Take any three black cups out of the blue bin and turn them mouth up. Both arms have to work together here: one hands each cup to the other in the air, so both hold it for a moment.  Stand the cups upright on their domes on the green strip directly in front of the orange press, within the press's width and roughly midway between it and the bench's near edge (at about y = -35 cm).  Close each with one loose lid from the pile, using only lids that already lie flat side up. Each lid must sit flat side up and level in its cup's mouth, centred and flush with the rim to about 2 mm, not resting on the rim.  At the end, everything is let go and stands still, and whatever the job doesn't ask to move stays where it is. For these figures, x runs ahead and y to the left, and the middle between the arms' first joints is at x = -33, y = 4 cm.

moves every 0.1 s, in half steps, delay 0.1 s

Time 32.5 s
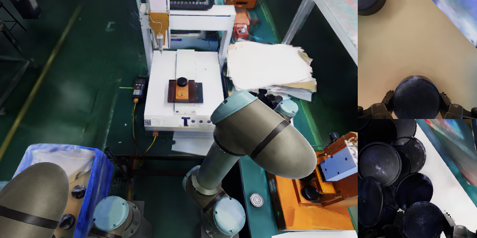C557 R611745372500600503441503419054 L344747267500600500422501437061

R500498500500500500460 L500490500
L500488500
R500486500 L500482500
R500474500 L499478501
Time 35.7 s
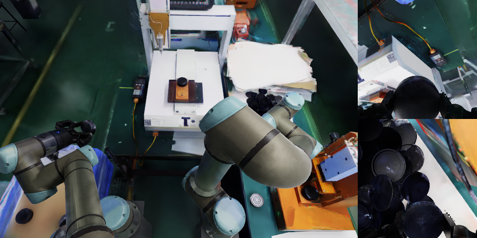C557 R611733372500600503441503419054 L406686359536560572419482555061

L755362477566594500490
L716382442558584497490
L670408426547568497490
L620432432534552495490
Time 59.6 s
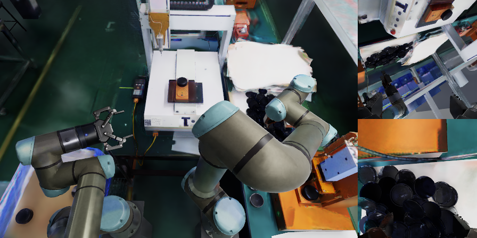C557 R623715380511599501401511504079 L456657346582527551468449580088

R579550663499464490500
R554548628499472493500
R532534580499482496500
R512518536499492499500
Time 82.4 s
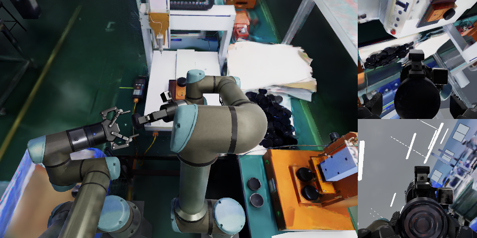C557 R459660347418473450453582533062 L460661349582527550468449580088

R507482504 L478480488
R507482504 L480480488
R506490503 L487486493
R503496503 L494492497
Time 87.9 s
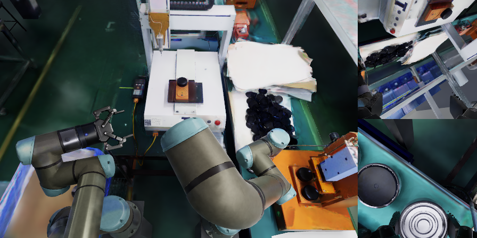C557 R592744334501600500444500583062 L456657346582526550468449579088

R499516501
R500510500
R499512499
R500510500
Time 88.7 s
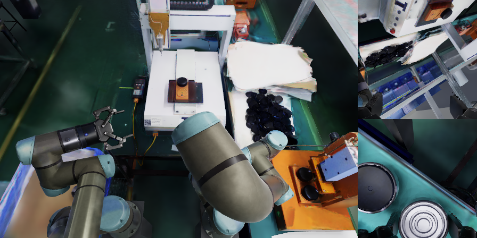C557 R592748334500600499444500583069 L456657346582526550468449579088

R499488501
R499480501
R500472500
R501472501
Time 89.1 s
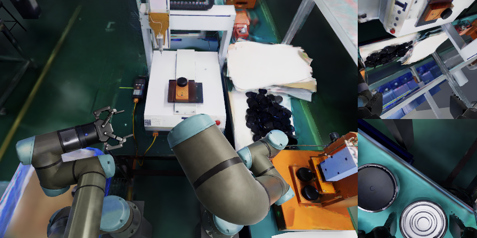C557 R592745334500600500444500583071 L456657346582526550468449579088

R501472501500500500508
R501470501500500500508
R500470500500500500508
R501472501
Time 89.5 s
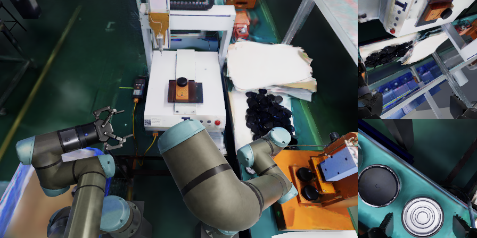C557 R592741334500600500444500583078 L456657346582526550468449579088

R501482501
R501492501
hold
hold
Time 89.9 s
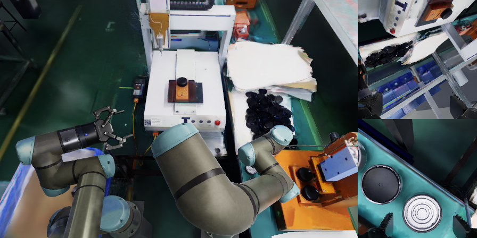C557 R592738334500600500444500583078 L456657346582526550468449579088

hold
R501486513500498500500
R500454550500490500500
R495414593500482500500
R479388623500474500500
R466386618500476500500
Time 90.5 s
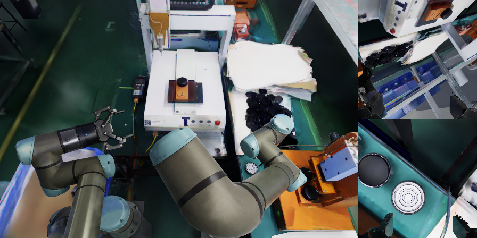C557 R591729344500600500438500579078 L456657346582526550468449579088

R466416586500482500500
R481460541500492500500
R494492508
hold
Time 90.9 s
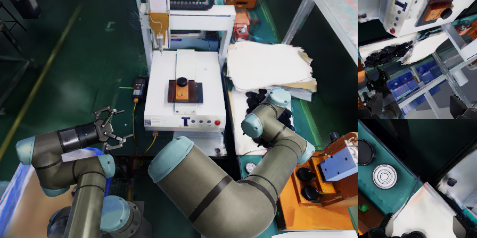C557 R587715358500600500431500572079 L456657346582526550468449579088

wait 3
R504496504
R518490516
R539480535497498503500
R561474555497498506500
R582468571496496507500
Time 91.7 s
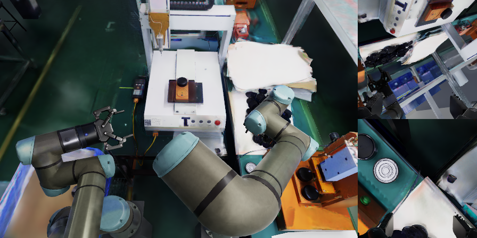C557 R591713361500600499430500572079 L456657346582526550468449579088

R599470585496498507500
R611476596493496507500
R620486604491496508500
R625496607491496508500
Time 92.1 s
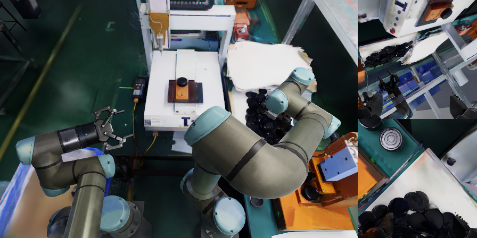C557 R609708377495600496429500570079 L456657346582526550468449579088

R628510607491496508500
R628524604491496508500
R624538600493496510500
R616548591494496508500
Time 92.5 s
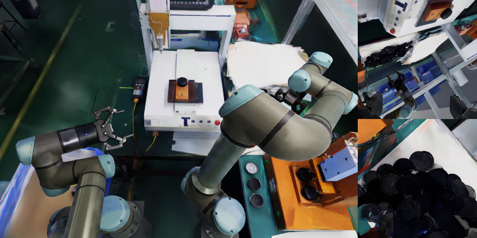C557 R631710396490599490427500568079 L456657346582526550468449579088

R603556581494496508500
R589558570494496508500
R577558560494498508500
R560552545496498507500
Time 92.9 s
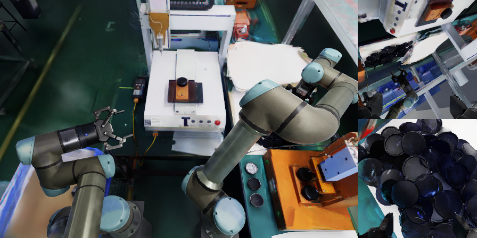C557 R650719410486598487426498567079 L456657346582526550468449579088

R543544533
R526528519
R511514509
R501504501
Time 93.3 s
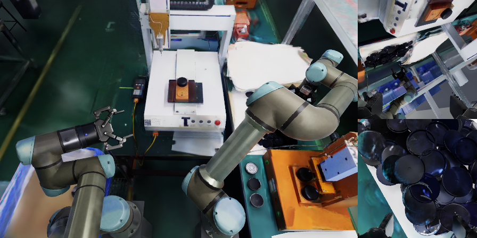C557 R657725416484598485425498566079 L456657346582526550468449579088

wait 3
R499512499
R497524497
R497532497
R499532496
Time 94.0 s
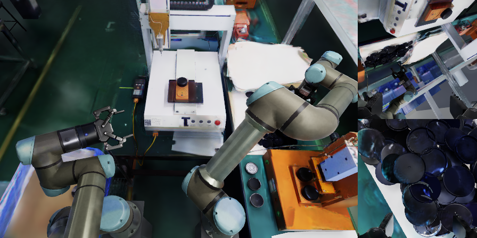C557 R657728416484598485425498566079 L456657346582526550468449579088

R499530496
R497530494
R496532496
R496532496
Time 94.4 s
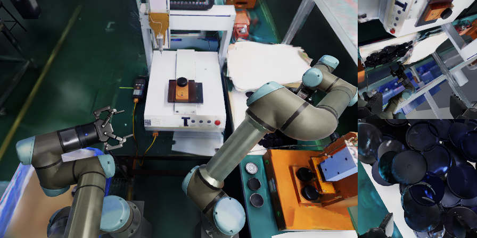C557 R657733415484598485425498566079 L456657346582526550468449579088

R496526496
R497520497
R497514497
R499510499
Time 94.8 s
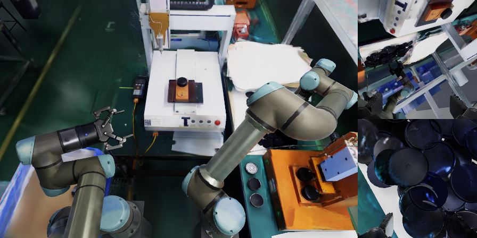C557 R656737414484598485425497566079 L456657346582526550468449579088

R499508499499500501460
R500502500500500500460
R500502500500500500460
R500500500500500500460
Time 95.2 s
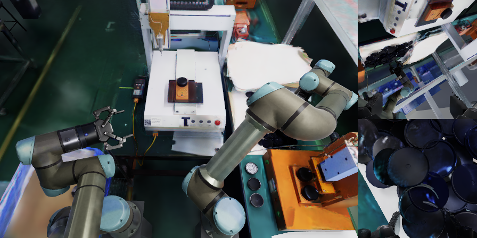C557 R656738414483597485425497566059 L456657346582526550468449579088

R500498500500500500460
R500498500500500500460
R500500500500500500460
hold
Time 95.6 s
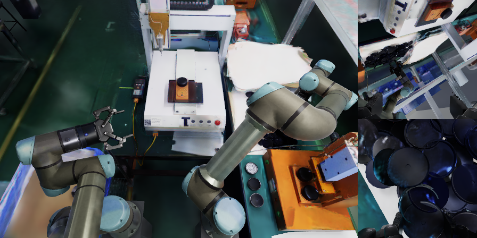C557 R656738414483597485425497566055 L456657346582526550468449579088

R508494509
R514494514
R514494514
R505490509
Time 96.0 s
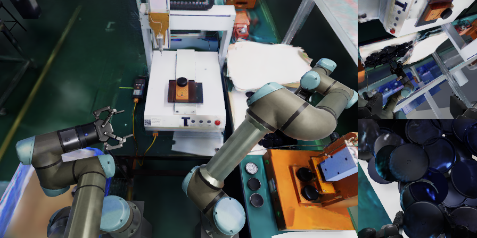C557 R657737416483597485425497566055 L456657346582526550468449579088

R501482504
R501474504
R500472503
R500466503
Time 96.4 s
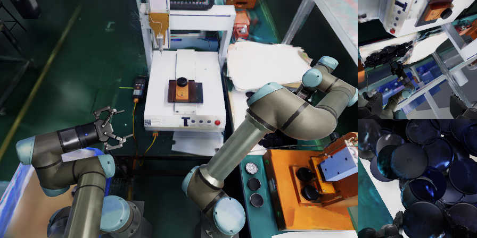C557 R658734416483597485425497566055 L456657346582526550468449579088

R499466501
R500466500
R500466500
R500476500
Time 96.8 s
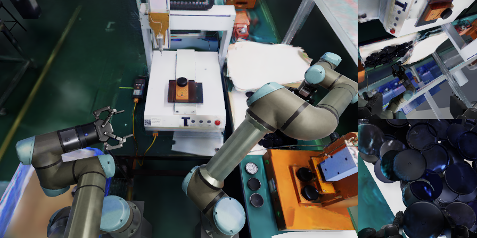C557 R658729416483597485425497566055 L456657346582526550468449579088

R501488501
R501496501
hold
hold
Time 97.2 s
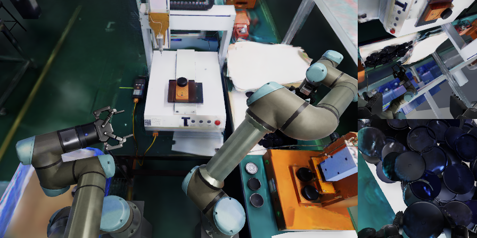C557 R658727417483597485425497566055 L456657346582526550468449579088

hold
R496496499
R486486491
R471470478501500496490
R453456465503502494490
R434446452504502493490
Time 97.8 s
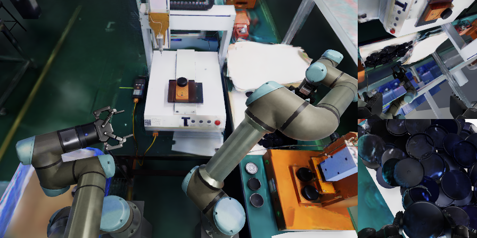C557 R655724414484598485425498566055 L456657346582526550468449579088

R419440439504504493490
R405440427506504492490
R393444414507504490490
R384454406509504492490
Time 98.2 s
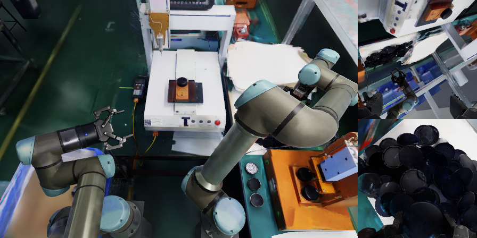C557 R640714403488599489427499568055 L456657346582526550468449579088

R373464397509504492490
R371478394509504492490
R368492391507504490490
R372506393506504492490
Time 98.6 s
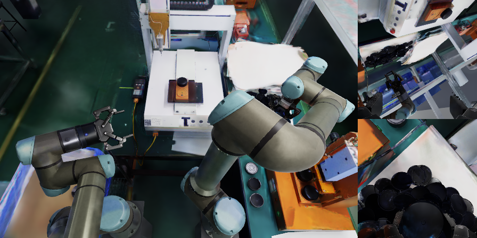C557 R618708384493600494428499570055 L456657346582526550468449579088

R379518397506504492490
R392526404507504493490
R406530416506502494490
R421530432504502496490
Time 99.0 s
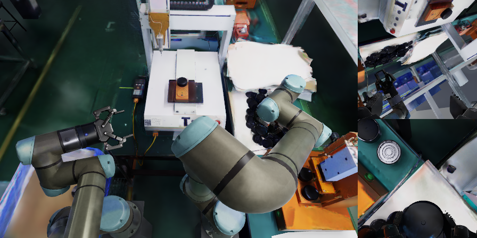C557 R597711366498600498430500571055 L456657346582526550468449579088

R443526449
R464518468503502497490
R486508486
R496502496
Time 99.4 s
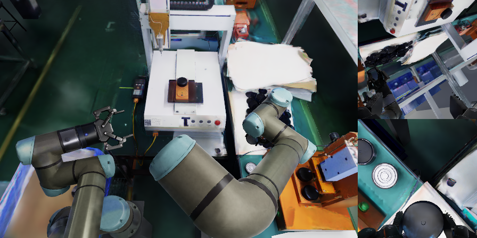C557 R587715358500600500431500572055 L456657346582526550468449579088

hold
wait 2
R506516486500504500490
R522552451500510500490
R534594409500520500490
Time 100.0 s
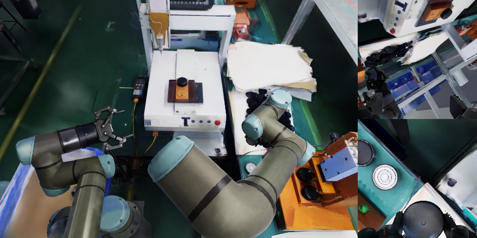C557 R587717356500600500432500573055 L456657346582526550468449579088

R532616380500524500490
R518610383500524500490
R505578415500518500490
R499536459500508500490
